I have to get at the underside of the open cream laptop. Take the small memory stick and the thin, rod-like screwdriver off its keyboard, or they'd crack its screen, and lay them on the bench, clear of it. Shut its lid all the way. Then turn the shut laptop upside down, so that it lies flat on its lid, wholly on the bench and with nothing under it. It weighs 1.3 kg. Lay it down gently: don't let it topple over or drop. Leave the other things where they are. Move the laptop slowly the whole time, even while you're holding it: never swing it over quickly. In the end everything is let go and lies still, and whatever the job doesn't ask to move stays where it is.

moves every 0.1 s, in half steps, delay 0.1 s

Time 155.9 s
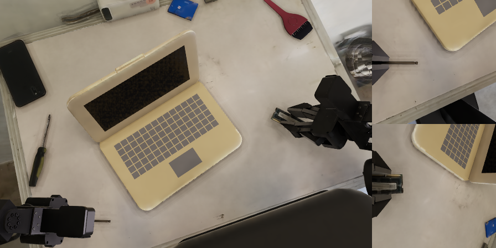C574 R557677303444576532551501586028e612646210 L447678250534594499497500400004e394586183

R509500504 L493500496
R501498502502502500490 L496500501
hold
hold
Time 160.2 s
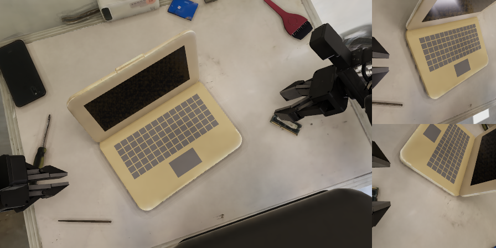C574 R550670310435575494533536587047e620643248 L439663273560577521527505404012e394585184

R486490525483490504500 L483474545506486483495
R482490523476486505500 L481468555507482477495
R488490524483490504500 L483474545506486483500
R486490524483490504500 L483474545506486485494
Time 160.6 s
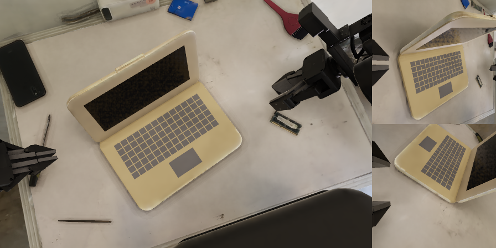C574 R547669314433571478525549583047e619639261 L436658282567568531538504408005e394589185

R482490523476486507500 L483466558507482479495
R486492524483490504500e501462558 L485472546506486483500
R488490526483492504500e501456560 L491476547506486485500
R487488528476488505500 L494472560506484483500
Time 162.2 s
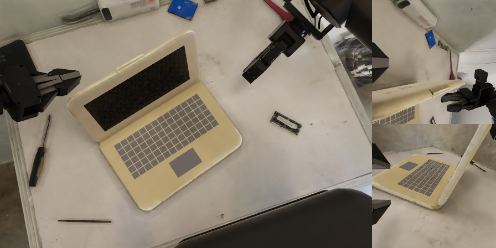C574 R532668324434553447523582553043e604622291 L450649318572551547555499416000e399613207

R486498507495508495500 L526496512
R486500507495508495493e489490512 L519498508
R484500509496510493493e489490512 L515498507
R488500507496508493500 L511498505
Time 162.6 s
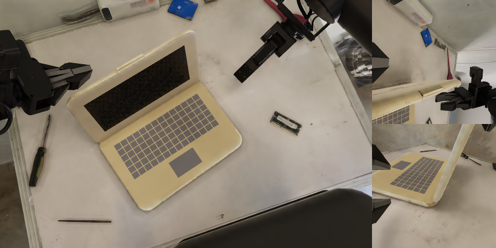C574 R529669325433554449530582548037e601622292 L454649320572551547555500416000e401615210

R488498506497506497500 L510498502
R492500506497506495500 L510500502e505512503
R492502506497506495500 L509500504e507512504
R494500509497506495500 L510498502
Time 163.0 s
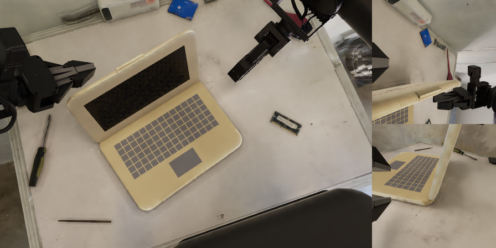C574 R527669326433555450534583545036e600619294 L456649321572551547555500416000e401616211

R492500506497506495500 L508498502
R497498505 L506498501
R501498502 L504498501
hold
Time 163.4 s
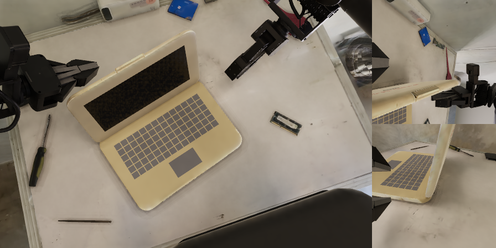C574 R526669326433556451537582543036e599617296 L457649321572551547555500416000e402617211

hold
hold
R487504505496510493500 L504494493
R469508509489520485500 L507492487
R476506515491516486500 L514486475497500503500
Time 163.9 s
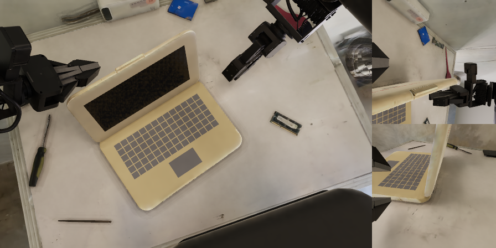C574 R523670326432557453542582538036e598616297 L458648320572550547554500416000e401616211

R485502513496510491500 L521484464497500505500
R492502506499504496500 L529478455497500505500
L534482448494500507500
L535486446494502507500
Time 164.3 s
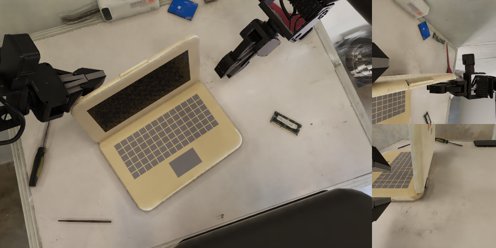C574 R521671328433559455549581533036e595612299 L462644314570554547556500417000e399613207

Re507480506 L535492445494502507500
Re508474508 L535500445494502507500
R510504502 L535502445497502505500
L535508445495502505500e499500477
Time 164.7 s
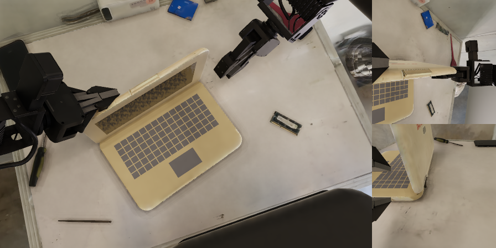C574 R521672328434560455550580534036e596610300 L470643302567559545556501417000e398609202

R496496499 L536512443494502507500e500504482
L537518445495502505500
Re506472508 L537522445493502504500
Re506470508 L533528446493502504500
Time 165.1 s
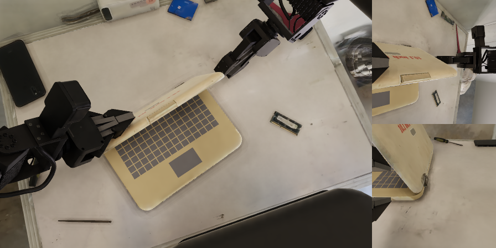C574 R519671328432558455548582532036e596609301 L477646292564564543555501417000e397609199

R510504502 L533532448495502505500
L530540449493502504500
L530542451492502506500
L526546457494500507500
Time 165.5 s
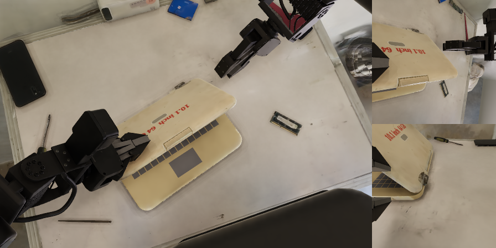C574 R521671328433559455549581533036e597606301 L482653283561568541555501417000e398611197

Re503478507 L530546460495502505500
Re503476507 L527552461493502504500
R506504501 L525554465493500504500
L522556468493500504500
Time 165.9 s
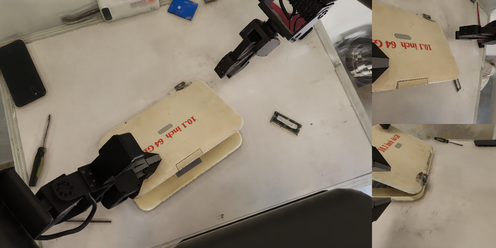C574 R521671328433560455549580534036e597604302 L487662277557572539555501417000e399614197

L518554473493502503500
L513536480
Re501480506 L507530485496500501500
Re499480506 L506530491e511522496
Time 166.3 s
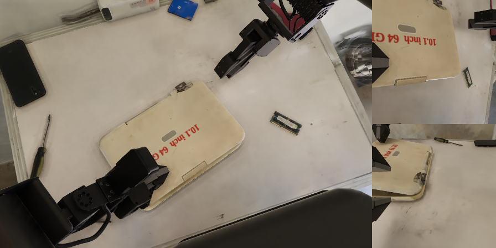C574 R520671328432558455548581533036e597603302 L489670273556574537555501416000e401618196

R506502501 L506530491497500503500e513522499
L507524489
L504518493
L503516495498500501500
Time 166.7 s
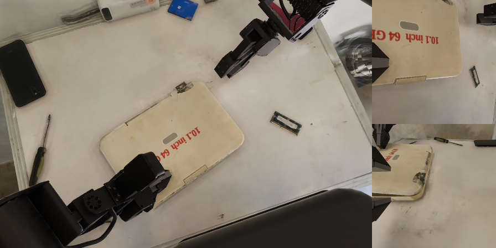C574 R521671328433559455549581533036e597602303 L490675272555575537555501416000e403621196

L501516496
L502512499
Re497484505 L500512498
Re497484505 L501508496
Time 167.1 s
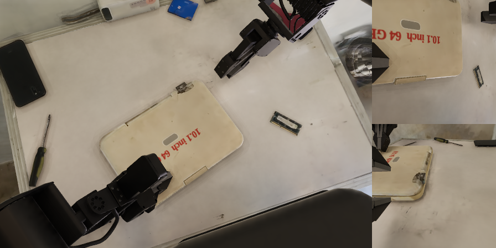C574 R520671328432558455548581533036e597601303 L490677272554576536555501416000e403622196

R504502501 L501508496496500501500
L501510496
L502506499
L500506498
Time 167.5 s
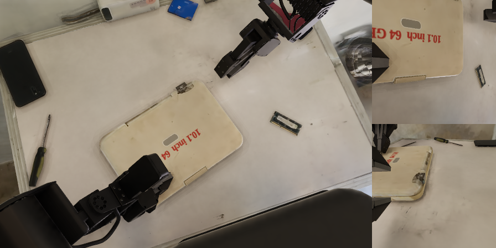C574 R521671328433559455549581533036e597600303 L491678272554576536555501416000e404623196

L499506498
L499506498
L499506496
L499506496
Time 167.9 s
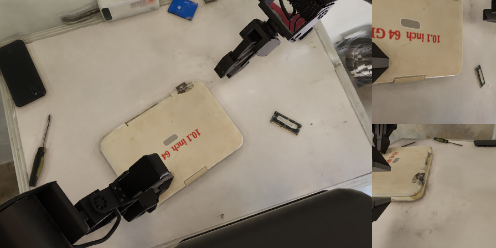C574 R521671328433559455549581533036e597599303 L491678272554576536555500416000e404623196

L499506498
L499506496
L499504496
L499504498
L499506498
L499506496
L499504496
R493508496 L497494497498498500514
R487516493 L495484497497498497506
R479528485 L483472502492488492506
R474536480 L472466508485480486500
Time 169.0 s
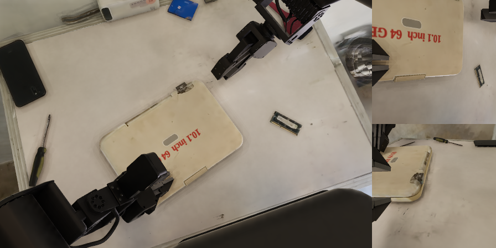C574 R518674327433559455549581534036e596601303 L490675271555576534558494418005e403621195

R478532481 L453476516478470481507
R485524486 L442488521473460475507
R491512494 L436496520469456472510
R499506498 L434500518467456472507
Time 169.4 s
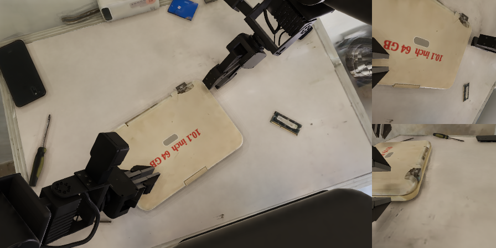C574 R514678324433559455549581533036e594603303 L481672273561572533572467439014e401617191

L432502517467456472509
L432500517469456472507
L433502515467456472509e497486479
L435502514467458472507e500492482
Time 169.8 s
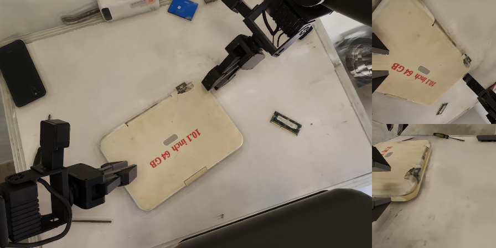C574 R514679323433559455549581533036e594604303 L469671276566566536575439475024e400612186

L437502514467458472509
L437502516467456472507
L441506517469458474507
L445510516469462474500
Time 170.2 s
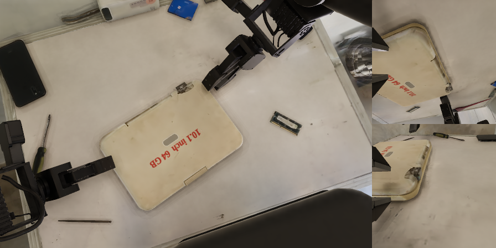C574 R514679324433559455549581533036e594604303 L457671279568561542561422513034e400611184

L467522517478472481500
L485534519484480488500
L506528518492488492500
L510524517
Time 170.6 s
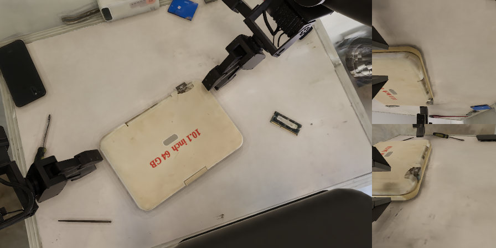C574 R514679324433559455549581533036e594604303 L453677282567559544549420533036e401614184

L508510510
L503500507
L499496504
hold
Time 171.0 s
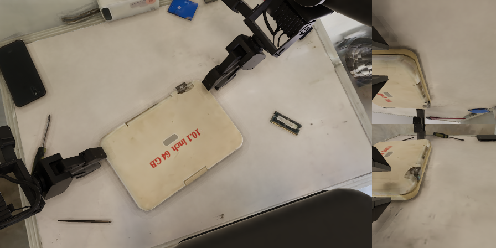C574 R514679324433559455549581533036e594604303 L454679283567559545549419533036e402618185

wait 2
R495510497 L505508505
R489522493 L510520509
R484522488 L514522509
R485518486 L514516509
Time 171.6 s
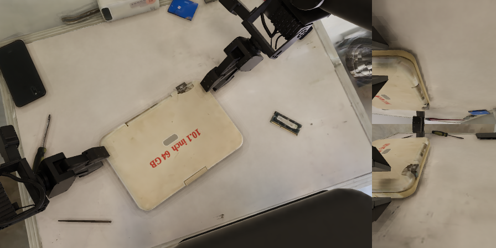C574 R513681323433559456549581533036e593605303 L455681284567559545549419533036e403619186

R486510489 L512508509
R488506489 L510504509
R490500491 L508500508
R492498492 L506500508
